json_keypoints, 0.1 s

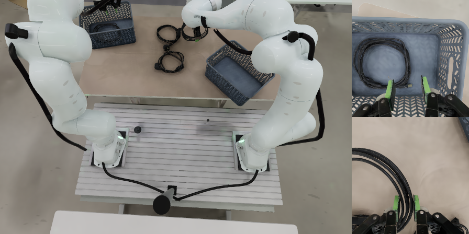R 578 -69 86, 2 -12 -99, -98 -21 0, 22. L 678 418 161, 24 10 -97, 35 -94 -1, 46. Camera -232 20 933, 35 1 -94, 4 -100 0
{"right": {"points": [574.9, -54.3, 204.6, 598.0, -64.5, 85.5, 557.3, -73.1, 85.6]}, "left": {"points": [648.8, 406.8, 276.4, 689.5, 387.1, 160.4, 666.6, 449.3, 160.8]}}

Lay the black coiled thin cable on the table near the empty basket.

{"right": {"points": [575.9, -62.4, 206.0, 588.4, -74.9, 86.8, 568.6, -78.9, 86.9]}, "left": {"points": [648.2, 398.6, 277.9, 689.1, 379.1, 161.9, 665.6, 441.3, 162.3]}}
